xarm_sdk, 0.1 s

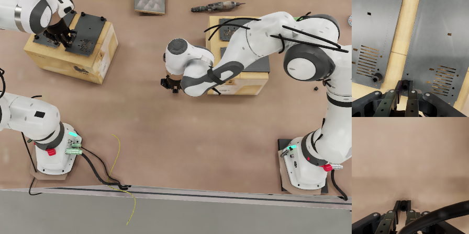R 266 40 18, -1 0 -100, 2 -100 0, 16. L 373 502 189, 0 0 -100, 1 -100 0, 16. Camera -278 22 1205, 33 1 -94, 5 -100 1
right.set_servo_cartesian([265.8, 39.9, 18.3, -179.9, 0.5, 1.1])
right.set_gripper_position(151)
left.set_servo_cartesian([373.2, 501.7, 189.1, 179.8, 0.1, 0.7])
left.set_gripper_position(154)

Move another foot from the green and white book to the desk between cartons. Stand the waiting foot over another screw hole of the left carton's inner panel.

right.set_servo_cartesian([264.8, 37.9, 19.1, -180.1, 0.5, 1.2])
right.set_gripper_position(5)
left.set_servo_cartesian([371.0, 501.8, 189.2, 179.9, 0.3, 1.0])
left.set_gripper_position(0)
